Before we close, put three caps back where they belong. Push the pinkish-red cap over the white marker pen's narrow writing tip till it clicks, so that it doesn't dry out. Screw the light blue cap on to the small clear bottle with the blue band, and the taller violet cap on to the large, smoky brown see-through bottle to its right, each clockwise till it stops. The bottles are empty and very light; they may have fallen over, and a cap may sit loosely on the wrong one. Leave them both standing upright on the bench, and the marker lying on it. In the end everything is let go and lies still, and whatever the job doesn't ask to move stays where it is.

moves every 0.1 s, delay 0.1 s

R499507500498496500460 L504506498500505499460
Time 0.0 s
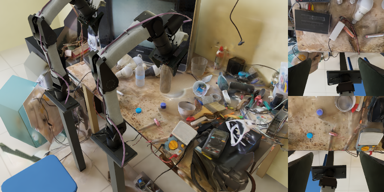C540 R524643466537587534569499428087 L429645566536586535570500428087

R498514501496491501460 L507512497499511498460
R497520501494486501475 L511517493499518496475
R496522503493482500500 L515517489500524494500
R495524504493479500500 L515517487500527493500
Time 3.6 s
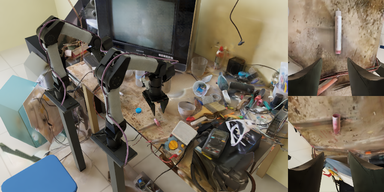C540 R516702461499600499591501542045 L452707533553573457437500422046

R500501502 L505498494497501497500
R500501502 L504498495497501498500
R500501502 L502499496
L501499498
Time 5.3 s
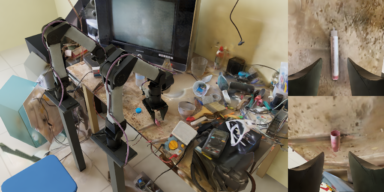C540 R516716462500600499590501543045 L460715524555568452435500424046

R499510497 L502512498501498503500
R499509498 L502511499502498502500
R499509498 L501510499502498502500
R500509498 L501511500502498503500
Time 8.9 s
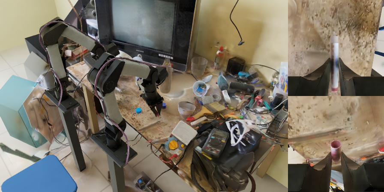C540 R514706465514598512588482543016 L460710520551572452436495423014

R477479517514498484490 L505465489495499504490
R477479517515498483490 L506464489494499505490
R477479515515499483490 L507463488493499506490
R478478514516500483490 L507466488493499507490
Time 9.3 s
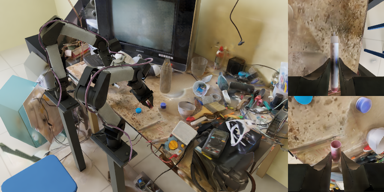C540 R505699472530590530579459545016 L459702517544573448437483424014

R480478514516501483490 L507468486492500508490
R481479511516502483490 L506468484492500509490
R481479509517502483490 L507467484492500508490
R480480502517502483490 L508467483492500508490
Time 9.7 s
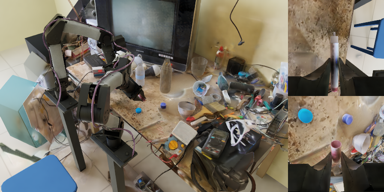C540 R496693479542577548568438540016 L459695513533575442441469426014

R479480496518502483490 L507468481492500509490
R481482493517503484490 L507468479492500509490
R486483494516504486490 L507470479492500509490
R491485494515506488490 L507472481493500507490
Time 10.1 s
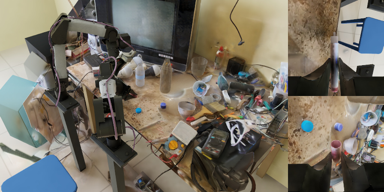C540 R486689479548561563554423533016 L460688508521574437445455429014

R497487495512506492490 L506478486495500504490
R499489498509506495490 L505480488496499502490
R499490502507505496490 L504481488496499502490
R496492504505503497490 L504481488495500502490
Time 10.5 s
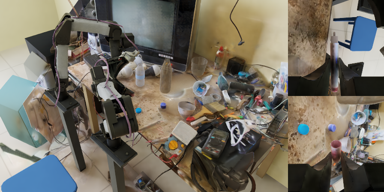C540 R483686479554551567549416524016 L461684504515574434449448431014

R495492505504502498490 L503482488495500502490
R494491506505502499490 L504482489496500501490
R493489508505501500490 L503482488496500501490
R493487508506501500490 L504482489496500501490
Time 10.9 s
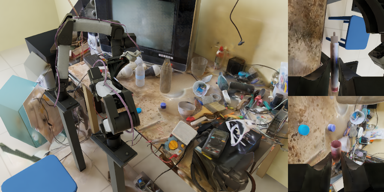C540 R482687479556550566546415524016 L461682502511573432451444433014

R494486508506501500490 L503485491497500500490
R496485507507501501490 L503487493497499498490
R497485506506501501490 L502488494498499498490
R497485506506501501490 L502488494498499498490
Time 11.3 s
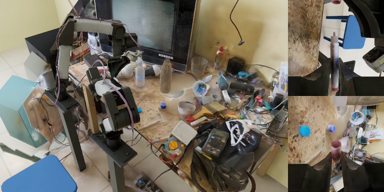C540 R481688480556549566546415524016 L461680501509572431453442434014

R497486506506501501490 L502488494498500498490
R497486505505501501490 L502488495498500497490
R498489504504501500490 L501490496498500497490
R499494502 L500493497
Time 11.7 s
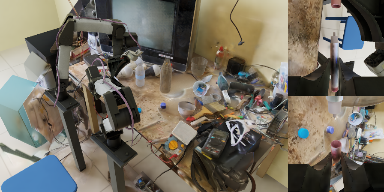C540 R480685481556547568547414520016 L462679500509571430452442434014

L500494498
L499495499
L499495499
L499496500
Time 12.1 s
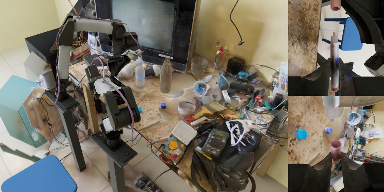C540 R480684481557546568547414519016 L462679499510570429452441435014

L499497500
hold
hold
hold
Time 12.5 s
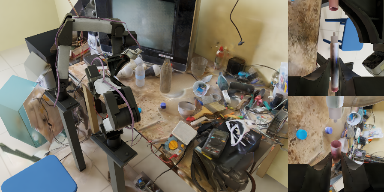C540 R480684481557546568547414519016 L462677499511570430452442435014

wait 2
R499498501499499499490
R499497502498499498490
R496497505 L503502497
R494497506498499498490 L507502494
R493498507 L508503491
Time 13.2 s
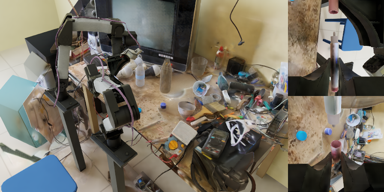C540 R479683483557546568546413520016 L462677499510570430451442435014

R494498506 L510504492
R493499506 L510503492
R494499505 L507502490
R495500505 L508503490497500502490
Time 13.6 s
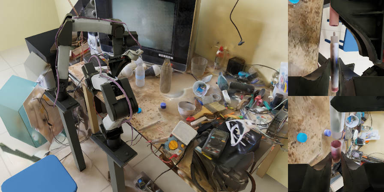C540 R477683485558546568544413521016 L464678498511572431451444433014

R494500505 L509504489497499503490
R495501505 L509505489497499504490
R497502503 L507506491497499504490
R500504500 L505506493497499504490
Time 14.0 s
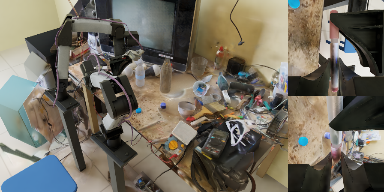C540 R475681487557545569546413519016 L465677496512572432449445433014

R501505499497500498490 L503505495497499504490
R500505499496499499490 L503505494497499504490
R500505499496499499490 L503505494497499504490
R500504499497499499490 L503504495497499504490
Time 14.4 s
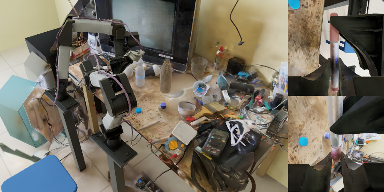C540 R475681487558545568546413519016 L466678496511572431450445433014

R500503500497498499490 L502503496497499503490
R500503500 L502502497
R500502500 L502502497
R499502500 L502501497
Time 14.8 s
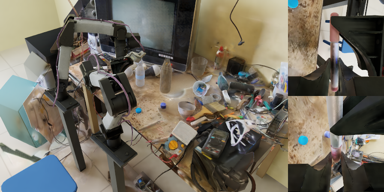C540 R475682487559545567544413520016 L466679495510571431453442434014

R499503500 L501501497
R499502500 L502501498
R499502500 L501501498
R499502500 L501501498
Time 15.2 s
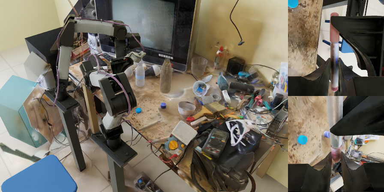C540 R475682487559546567544413521016 L466679495510571430453442434014

L501500498
L501500498
L501500498
L501500498
L501500498
L501500498
L501500498
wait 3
R496500502501499502490 L502498496498501498490
R494500504501498503490 L503497494497501498490
R493500505501497504490 L504497492496501498490
R490500506501496505490 L505495490495501497490
R487499507502496506490 L506494488493501497490
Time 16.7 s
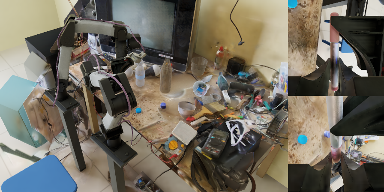C540 R475682487558546567543413522016 L466679495509571430453441434014

R488499507502496506490 L506494488493501497490
R487499508502496507490 L507493487493501496490
R486499508502496507490 L506492488493501496490
R487499508502496507490 L506492488493501496490
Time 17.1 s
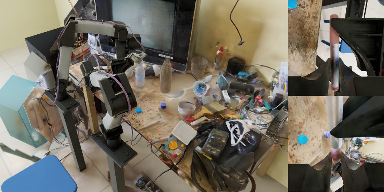C540 R475682487558546567543413523016 L466679494509571430454441434014

R487499508502496507490 L506492488493501496490
R487499508502496507490 L506492488493502496490
R487499508502496507490 L506492488493502496490
R487499508502496507490 L506492488493501496490
R487499508502496507490 L506492488493501496490
R487499508502496507490 L506492488493501496490
R487499508502496507490 L506492488493502496490
R487499508502496507490 L506492488493502496490
R487499508502496507490 L506492488493501495490
R487499508502496507490 L506492488493501496490
R487499508502496507490 L506492488493501496490
R487499508502496507490 L506492488493502495490
R491499505502498505490 L504494492496501497490
R495499502501499503490 L502496496498501498490
R498499501501500502490 L501497498499500498490
R500499500501501500490 L500498501500500499490
R502499498500502499490 L498499503501500500490
R505499497500502498490 L497500505503500500490
R507499496500503497490 L496501508504500501490
R509500494499504496490 L494502510505500501490
R508500494499504496490 L495502510505500501490
R508500494500504496490 L495502509505499501490
R508500495500503496490 L495502510505499501490
R508500494499503496490 L495502510505499501490
R508500494499504496490 L495502509505500501490
R508500494499504496490 L495502509505500501490
R507500495499503496490 L495502509505500501490
R507500495500503497490 L496502509505500501490
R506500496500503497490 L496502509505500500490
R506500496500503497490 L497502509505500500490
R505499496500503497490 L496502508504500500490
R505499496500502497490 L496502507504500500490
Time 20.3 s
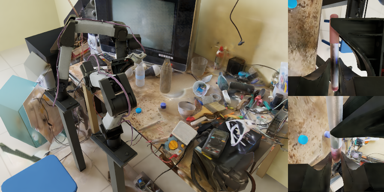C540 R475682487558546567543413522016 L466680494509571430454441434014

R505499497500502497490 L496501506504500501490
R505499497500502497490 L496501506503500501490
R504499497 L497501506503500501490
R504499497 L497501506503499501490
R504499498 L497501506503499501490
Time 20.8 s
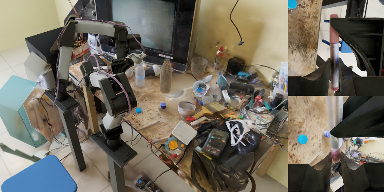C540 R475682486559546567543412522016 L466680494509571430453441434014

R504499498 L497501506503499501490
R505499498 L497501506503499501490
R504499498 L496501506503499501490
R504499498 L497501506503499501490
R504499498 L496501506503499501490
R500499501500500500490 L499499502501500500490
R496499503501498502490 L502498498499500498490
R496499503501498502529 L502498498
R496499503501498502529 L501498498
R487492493500498502523 L501498498
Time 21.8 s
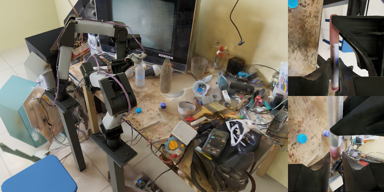C540 R476683486560545566541412522032 L466680495509573432453443433014

R475484486502497505500 L502495493495500499490
R470477490507501512516 L503506501495499494490
R470474498514506520515 L503518509495498489490
R474479500514508522509 L501523514496498488490
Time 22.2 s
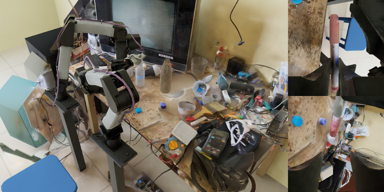C540 R475679478564546562532411532055 L466683497511575435452447430014

R481487501513512525500 L499521513496500489490
R487493503511515527500 L500518510496501489490
R491498504509517529500 L501516507496502489490
R494502503507518530500 L501515506496502489490
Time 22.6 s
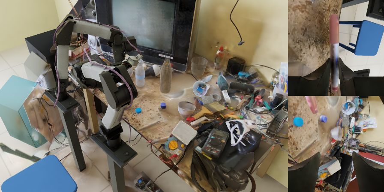C540 R474674476566547558546413519060 L466691505520575437449453428014

R494505503505518530500 L501513505496502490490
R493505504504518530500 L501513504496502490490
R492506505504517529500 L502512505496502490490
R492506506504517529500 L501512504496503490490
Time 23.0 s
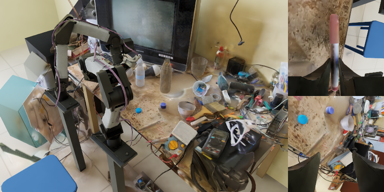C540 R478675475569557545563422503060 L465698509526575439446459427014

R491506507504517529500 L501512505496503490490
R491506509505517528500 L501512504497503490490
R490506510505516528500 L501511504497503489490
R490506511505516528500 L501510503497503489490
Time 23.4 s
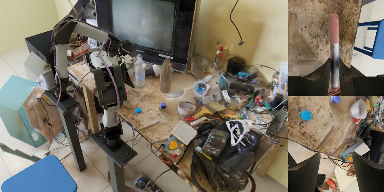C540 R482677474566569530574434487060 L465703514530575441442465426014

R490506514506516528500 L500509503497503489490
R490507516506516528500 L501508502498503490490
R490508518507516527500 L501507500498504490490
R490508520508516527500 L501506499498504489490
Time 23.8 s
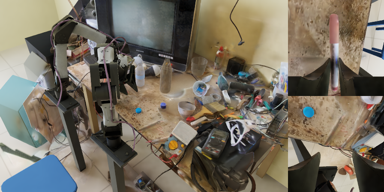C540 R485680474559580516580447471060 L464708518535575444439472425014

R491508523508516527500 L501505499499504490490
R491507526509516527500 L501504498499504490490
R492508529510516526500 L502502496500504490490
R492508530511516526500 L501501495500504491490
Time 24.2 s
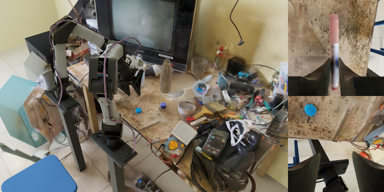C540 R488684474546589502579460454060 L463710520540574446436481426014

R493509532512516525500 L501500495500504491490
R493509534512516525500 L502500495501504491490
R494509535512517525500 L502501494501504492490
R494510536512517524500 L502501493501504492490
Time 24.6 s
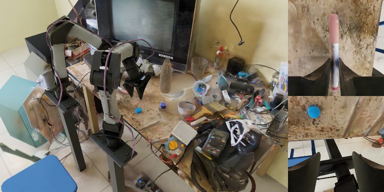C540 R491690476529595493574473438060 L463711521544574449433489427014

R496513537512517523500 L502505491500505493490
R496513537513516521500 L502507490500505493490
R495509535513512518500 L502507489499505495490
R493506533514508514500 L501509489498504496490
